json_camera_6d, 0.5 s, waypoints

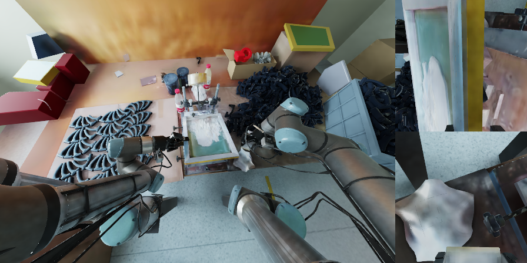R 284 82 643, -19 55 81, -95 -32 -1, 55. L -65 52 603, 83 -4 56, -40 65 64, 36. Camera 741, 0 -46 -89
{"right": {"position": [0.284, 0.082, 0.643], "rotation": [-0.258, 0.768, -0.587, -0.947, -0.323, -0.006], "gripper": 0.055}, "left": {"position": [-0.065, 0.052, 0.603], "rotation": [0.389, 0.756, -0.526, -0.403, 0.653, 0.641], "gripper": 0.036}}

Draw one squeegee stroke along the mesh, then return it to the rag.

{"right": {"position": [0.282, 0.045, 0.626], "rotation": [-0.148, 0.914, -0.378, -0.982, -0.182, -0.055], "gripper": 0.016}, "left": {"position": [-0.065, 0.068, 0.627], "rotation": [0.318, 0.827, -0.464, -0.483, 0.562, 0.671], "gripper": 0.036}}
